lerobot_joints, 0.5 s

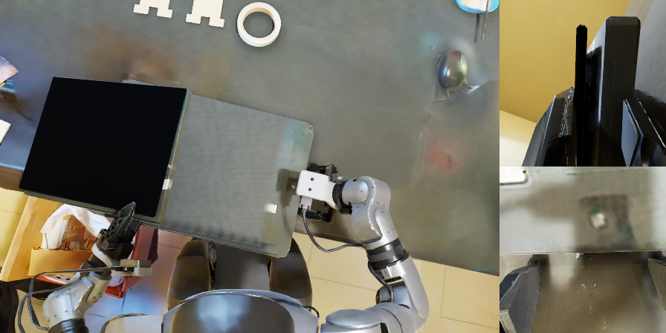R joints -14 -41 18 -10 -14 30 69, 220 -146 13, 8 47 -88, 98 -22 -2, 79. L joints 26 35 19 9 61 -64 38, 179 194 111, 85 -52 12, -9 -37 -93, 27. Camera 159 13 868, 13 -4 -99, 1 -100 4
{"right_j1.pos": -14.3, "right_j2.pos": -40.6, "right_j3.pos": 17.8, "right_j4.pos": -9.9, "right_j5.pos": -13.5, "right_j6.pos": 30.4, "right_j7.pos": 69.0, "right_grip.pos": 99, "left_j1.pos": 26.1, "left_j2.pos": 34.5, "left_j3.pos": 19.0, "left_j4.pos": 9.2, "left_j5.pos": 60.9, "left_j6.pos": -64.1, "left_j7.pos": 38.5, "left_grip.pos": 34}

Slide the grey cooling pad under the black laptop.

{"right_j1.pos": -21.8, "right_j2.pos": -29.4, "right_j3.pos": 24.2, "right_j4.pos": -7.5, "right_j5.pos": -15.0, "right_j6.pos": 35.3, "right_j7.pos": 65.6, "right_grip.pos": 100, "left_j1.pos": 25.0, "left_j2.pos": 32.6, "left_j3.pos": 18.7, "left_j4.pos": 9.7, "left_j5.pos": 68.8, "left_j6.pos": -62.0, "left_j7.pos": 42.1, "left_grip.pos": 0}
